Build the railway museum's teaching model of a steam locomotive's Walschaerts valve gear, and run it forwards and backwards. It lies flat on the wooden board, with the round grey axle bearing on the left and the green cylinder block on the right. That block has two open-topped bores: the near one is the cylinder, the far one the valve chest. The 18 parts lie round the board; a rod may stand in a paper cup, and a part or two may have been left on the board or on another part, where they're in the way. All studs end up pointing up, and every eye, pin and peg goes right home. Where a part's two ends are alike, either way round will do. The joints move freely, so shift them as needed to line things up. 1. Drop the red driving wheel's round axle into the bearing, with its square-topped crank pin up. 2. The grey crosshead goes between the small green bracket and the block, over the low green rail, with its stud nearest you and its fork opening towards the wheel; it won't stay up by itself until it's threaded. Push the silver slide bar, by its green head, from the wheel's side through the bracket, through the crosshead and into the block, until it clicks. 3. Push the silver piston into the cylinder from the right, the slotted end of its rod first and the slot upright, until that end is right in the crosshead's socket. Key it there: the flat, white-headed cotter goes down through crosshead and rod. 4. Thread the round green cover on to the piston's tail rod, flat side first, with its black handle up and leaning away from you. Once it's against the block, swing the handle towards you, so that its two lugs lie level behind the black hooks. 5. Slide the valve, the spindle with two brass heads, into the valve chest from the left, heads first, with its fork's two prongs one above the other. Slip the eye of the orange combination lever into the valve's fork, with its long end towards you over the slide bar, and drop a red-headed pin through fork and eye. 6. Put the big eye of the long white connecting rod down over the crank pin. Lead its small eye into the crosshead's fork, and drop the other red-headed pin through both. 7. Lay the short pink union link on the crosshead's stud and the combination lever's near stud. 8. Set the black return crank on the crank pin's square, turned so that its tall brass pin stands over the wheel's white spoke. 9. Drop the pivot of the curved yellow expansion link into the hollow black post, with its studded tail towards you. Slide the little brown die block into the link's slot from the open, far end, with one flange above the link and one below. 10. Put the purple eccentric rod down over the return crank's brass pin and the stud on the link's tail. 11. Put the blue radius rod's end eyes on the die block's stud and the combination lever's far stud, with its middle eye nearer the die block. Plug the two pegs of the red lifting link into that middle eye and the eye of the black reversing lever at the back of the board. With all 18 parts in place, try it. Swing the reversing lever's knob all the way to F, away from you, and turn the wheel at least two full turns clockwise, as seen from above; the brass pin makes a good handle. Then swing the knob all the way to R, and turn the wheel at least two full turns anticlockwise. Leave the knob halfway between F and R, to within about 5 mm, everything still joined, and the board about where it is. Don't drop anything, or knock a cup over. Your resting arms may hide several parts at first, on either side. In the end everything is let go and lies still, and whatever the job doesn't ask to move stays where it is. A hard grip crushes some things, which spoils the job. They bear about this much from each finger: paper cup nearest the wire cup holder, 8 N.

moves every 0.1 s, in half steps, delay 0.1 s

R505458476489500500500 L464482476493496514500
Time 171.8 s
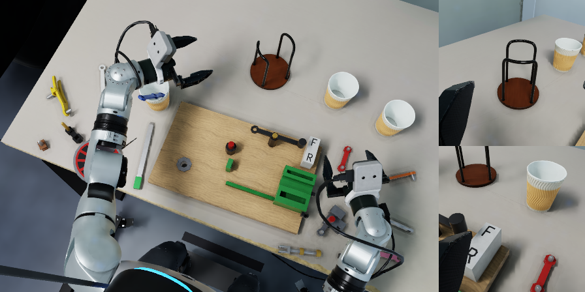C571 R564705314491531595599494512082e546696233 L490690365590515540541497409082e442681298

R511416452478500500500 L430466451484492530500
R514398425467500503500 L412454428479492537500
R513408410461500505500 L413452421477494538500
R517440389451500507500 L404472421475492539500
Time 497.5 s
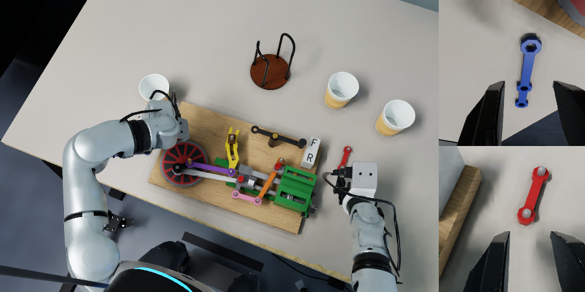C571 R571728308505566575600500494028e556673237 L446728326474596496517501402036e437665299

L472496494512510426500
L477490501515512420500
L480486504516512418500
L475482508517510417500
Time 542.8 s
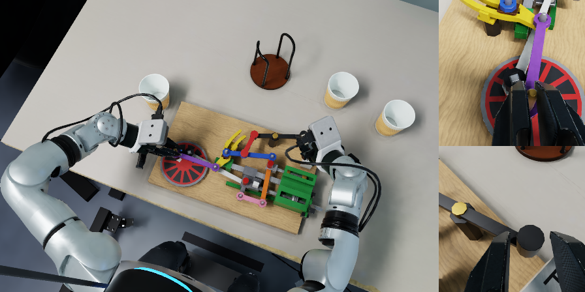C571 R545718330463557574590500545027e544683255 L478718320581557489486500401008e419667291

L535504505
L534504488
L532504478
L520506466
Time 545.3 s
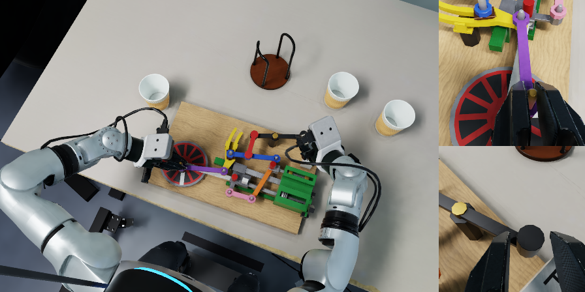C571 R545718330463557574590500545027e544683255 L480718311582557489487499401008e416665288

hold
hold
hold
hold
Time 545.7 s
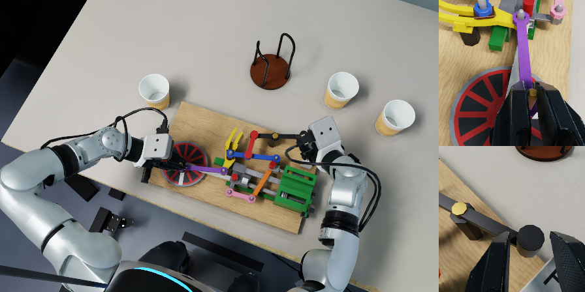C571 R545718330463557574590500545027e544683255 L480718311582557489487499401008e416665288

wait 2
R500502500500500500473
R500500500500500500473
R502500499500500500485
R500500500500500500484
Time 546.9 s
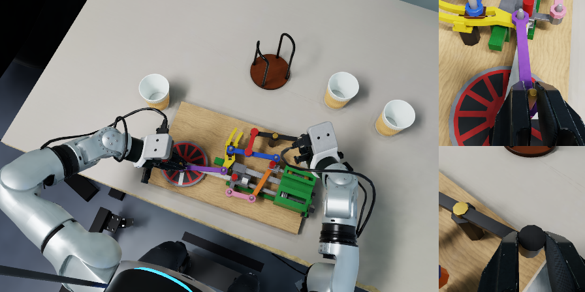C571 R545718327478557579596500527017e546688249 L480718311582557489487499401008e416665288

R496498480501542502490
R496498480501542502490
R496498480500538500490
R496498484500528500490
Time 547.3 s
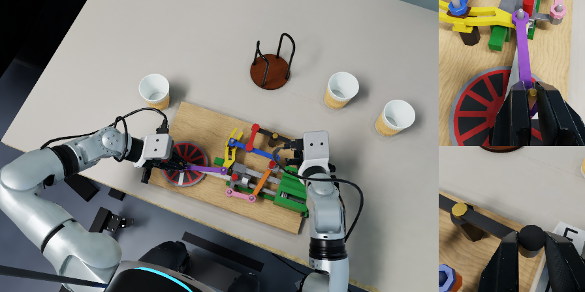C571 R544718324500556583600499500017e543695245 L480718311582557489487499401008e416665288

R496498486500524500490
R496498484501526502490
R496498486501520502490
R497498488501518502490
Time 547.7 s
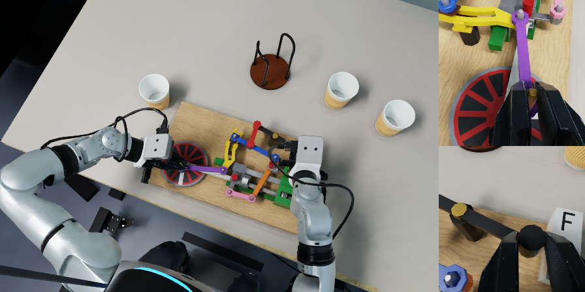C571 R543718322511556582599500487017e540699245 L480718311582557489487499401008e416665288

R496498491500516500490
R499498492500512500490
R500498496
R501498497502500499514
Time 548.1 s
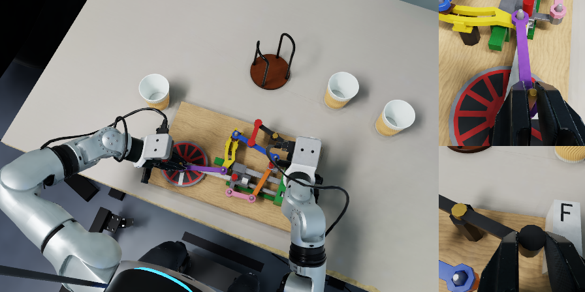C571 R543718321516557581598500481017e537701245 L480718311581557489487499401008e416665288

R499498498502500499512
R499500498500500500509
R497504497
R498504496
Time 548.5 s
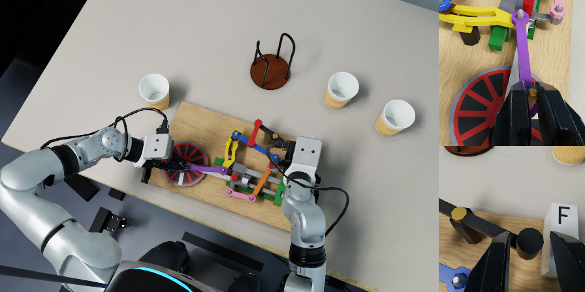C571 R543718321517556581598500480027e537701245 L480718311581557489487499401008e416665288

hold
hold
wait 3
L506500500
L513500501
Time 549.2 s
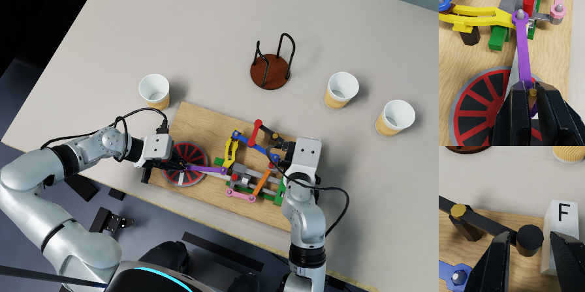C571 R543718321516557581598500480027e537701245 L480718311581557489487499401008e416666288

L519502505
L523500508
L522500517
L523500523
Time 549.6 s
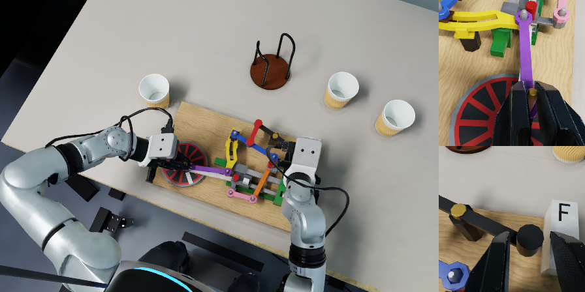C571 R543718321516557581598500480027e537701245 L483718312581557488486499401008e418667289

L516500532
L505500539
L491500541
L480500541
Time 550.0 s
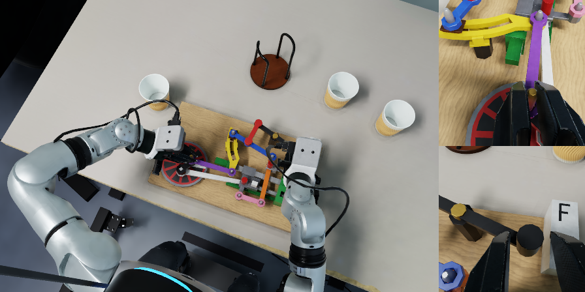C571 R543718321516557581598500480027e537701245 L485719317582556488486499401008e420669292

L471500529
L465500519
L466500501
L466500490
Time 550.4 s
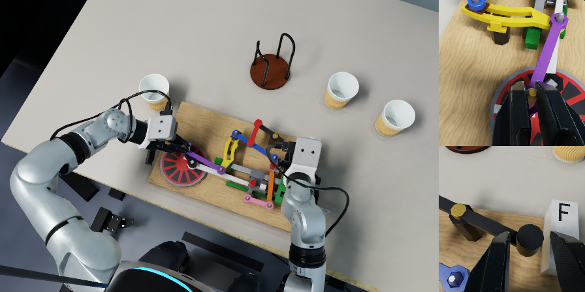C571 R543718321516557581598500480027e537701245 L479719321581557489487499401008e420669291

L473502477
L482500466
L496500460
L508502456
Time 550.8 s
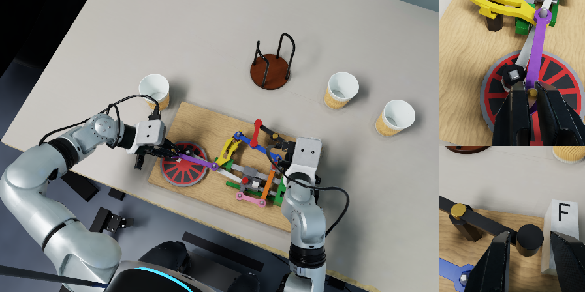C571 R543718321516557581598500480027e537701245 L475719318581558491489499401008e417667289

L522502460
L534502462499506498500
L541502474497506499500
L545502488
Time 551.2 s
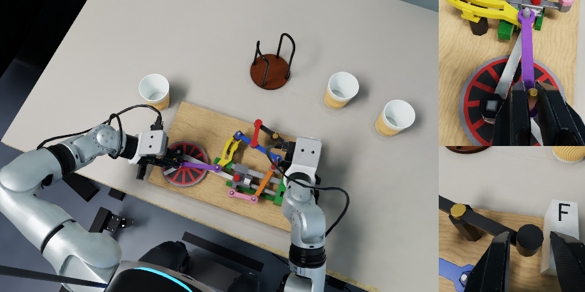C571 R543718321516557581598500480027e537701245 L479719312581557489488499401008e416666288

L541500509
L532500524
L519498535
L509498542
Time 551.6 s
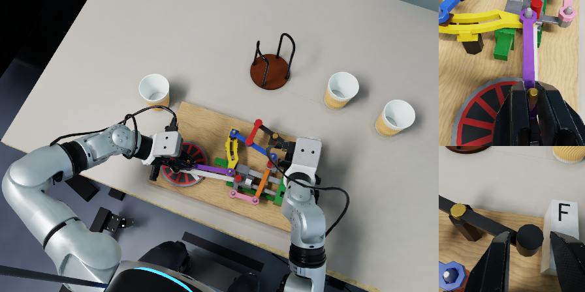C571 R543718321516557581598500480027e537701245 L485719314581557487486498401008e419668291

L494498542
L482498544
L470498532
L464498522
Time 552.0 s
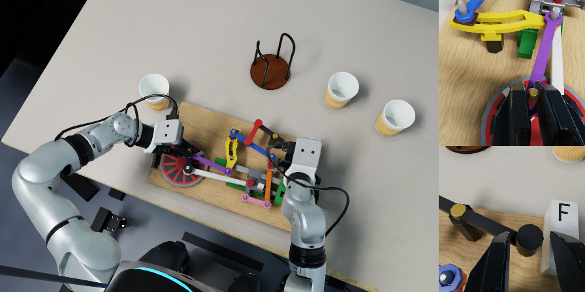C571 R543718321516557581598500480027e537701245 L483719321581557489487499401008e421669292

L464498502
L466498490
L473498477
L482498468
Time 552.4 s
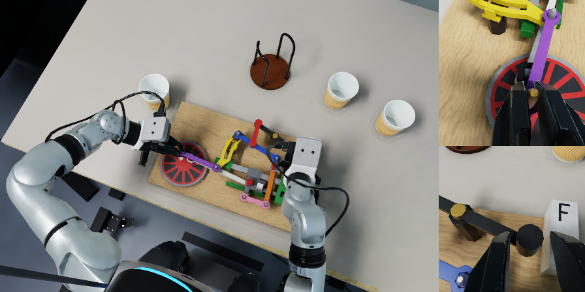C571 R543718321516557581598500480027e537701245 L476719320581558489487499401008e418668290

L497498462
L507500460
L521500463
L532498463
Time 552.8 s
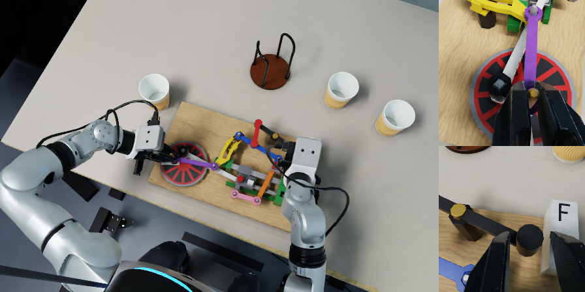C571 R543718321516557581598500480027e537701245 L475719315581558491490500401008e416666288

L539500473
L538500486
L530500498
L521498504
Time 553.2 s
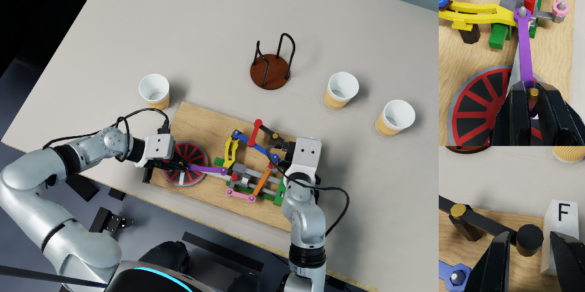C571 R543718321516557581598500480027e537701245 L482720311581557488487498401008e417667289

L516498508
L518498512
L513498510
L510496513
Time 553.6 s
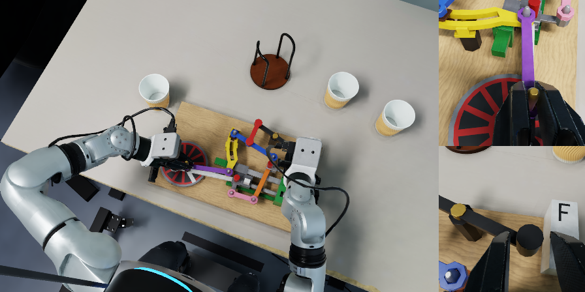C571 R543718321516557581598500480027e537701245 L484720312581557488487498401008e418668290

L509496516
L507496517
L503496512
L501496508
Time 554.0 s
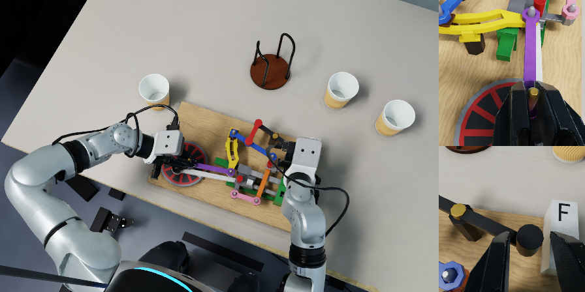C571 R543718321516557581598500480027e537701245 L485720313581557487486498401008e419668291

L501496508
L501496508
L501496508
L501496508
L501496508
L501496508
R500500500500500500473 L501496508
R500500500500500500473 L501496508
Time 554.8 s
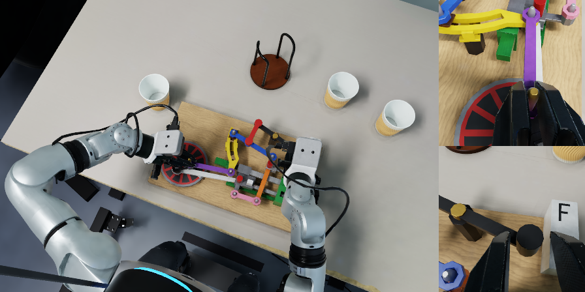C571 R543718321516557581598500481017e537701245 L485720313581557487486498401008e419668291

R500500500502500499484 L501496508
R500500500500500500484 L501496508
R500500500500500500484 L501496508
R503500507499486498490 L501496508
